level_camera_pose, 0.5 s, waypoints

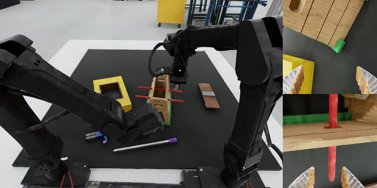R 158 425 557, 5 97 22, 16 -22 96, 25. L 4 459 382, 25 62 74, 33 67 -67, 51. Camera 563, 0 65 76, 100 0 0
R540606389505597522516478596025 L501615345525562574533567433051

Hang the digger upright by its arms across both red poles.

R539603389504597525516475595026 L483615344521583551530544415050
